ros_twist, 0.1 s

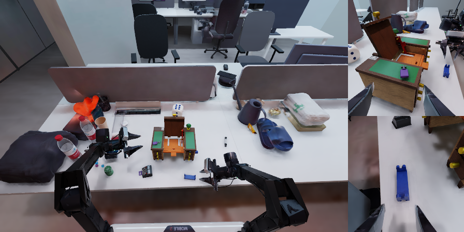R 273 -137 50, 12 82 -55, 98 -19 -7, 38. L 403 201 192, 30 -94 -16, -95 -30 -1, 65. Camera -57 29 865, 69 -2 -72, -2 -100 1

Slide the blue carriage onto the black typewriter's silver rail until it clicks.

right_twist: {linear: {x: 0.003, y: 0.016, z: -0.019}, angular: {x: 0.10, y: -0.14, z: 0.16}}
right_gripper: {position: 0.039}
left_twist: {linear: {x: 0.000, y: 0.000, z: 0.000}, angular: {x: 0.00, y: 0.00, z: 0.00}}
left_gripper: {position: 0.065}
